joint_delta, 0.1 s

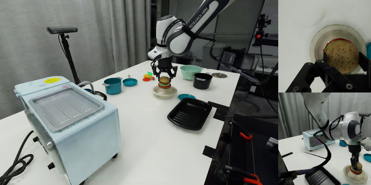R joints -38 24 20 -116 -33 142 -97, 582 -234 100, 5 -25 -97, -98 -21 0, 65. Camera 289 507 431, 48 -74 -46, -85 -53 -3

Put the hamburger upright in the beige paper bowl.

R502503498500497502508460
